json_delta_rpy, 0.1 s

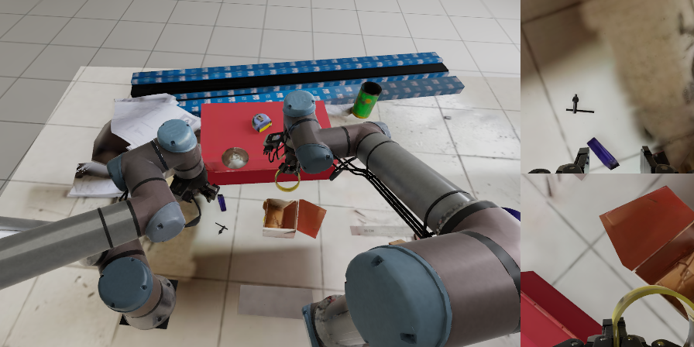R 404 -89 173, 9 -9 -99, -71 70 -12, 6. L 285 197 170, 11 -2 -99, 33 95 2, 48. Camera -153 -9 939, 57 4 -82, 9 -100 2

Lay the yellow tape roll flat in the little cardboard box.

{"right": {"position": {"x": -10.8, "y": 1.3, "z": -6.8}, "rotation": {"roll": -0.2, "pitch": -0.4, "yaw": -0.3}, "grip": 0.00}, "left": {"position": {"x": -3.5, "y": -7.4, "z": -9.5}, "rotation": {"roll": 0.1, "pitch": 0.9, "yaw": -0.8}, "grip": 0.41}}
